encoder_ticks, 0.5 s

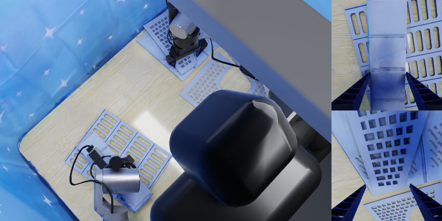R joints -46 -43 30 -63 -56 86 -59, 406 -328 36, 0 1 -100, -29 -96 -1, 103. L joints -7 29 -30 -127 13 97 47, 277 172 49, 30 0 -96, 0 -100 0, 87. Camera 89 97 1156, 19 -19 -96, -70 -71 0
1528,1554,2387,1329,1414,3022,1382,103,1967,2382,1709,601,2198,3150,2588,87

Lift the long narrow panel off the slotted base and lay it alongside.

1528,1554,2387,1329,1414,3022,1382,103,2135,2502,1818,518,2260,3055,2592,73
